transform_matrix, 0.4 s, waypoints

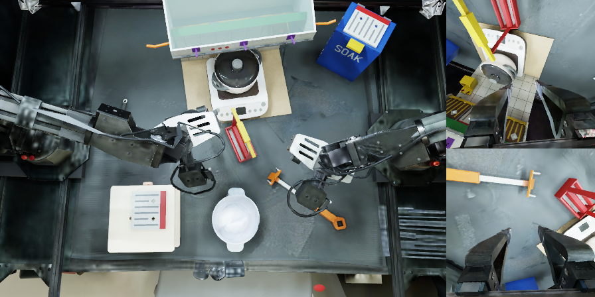R -48 -179 98, 7 21 -97, 43 88 22, 39. L 32 72 176, 49 -24 -84, -19 91 -38, 34. Camera -177 14 870, 20 0 -98, 2 -100 0
right matrix: -0.902 0.426 0.068 -0.048 0.430 0.877 0.213 -0.179 0.031 0.221 -0.975 0.098; gripper: 0.039
left matrix: -0.851 -0.190 0.489 0.032 -0.343 0.907 -0.245 0.072 -0.397 -0.376 -0.837 0.176; gripper: 0.034

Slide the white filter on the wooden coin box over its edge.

right matrix: -0.995 -0.071 0.074 -0.078 -0.056 0.981 0.188 -0.175 -0.086 0.183 -0.979 0.102; gripper: 0.038
left matrix: -0.702 -0.628 0.335 -0.033 -0.704 0.681 -0.199 0.123 -0.103 -0.376 -0.921 0.183; gripper: 0.033
